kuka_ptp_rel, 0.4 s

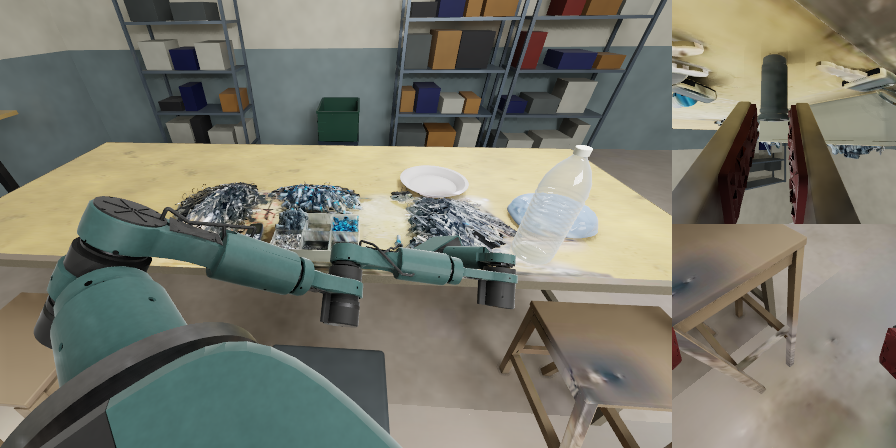R joints 118 -90 74 76 -9 -51 -158, 661 -410 -67, 81 -1 -58, -3 -100 -2, 86. L joints -139 -109 145 -35 15 116 58, 615 354 38, 9 83 -55, -99 12 1, 12. Base. Head 47 36. Camera 88 43 574, 55 59 -59, 72 -69 -1

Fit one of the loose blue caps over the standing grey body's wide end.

L: PTP_REL {A1 -0.23, A2 0.45, A3 -0.03, A4 -2.16, A5 -0.37, A6 1.67, A7 1.17}
L: GRIP(10.3)
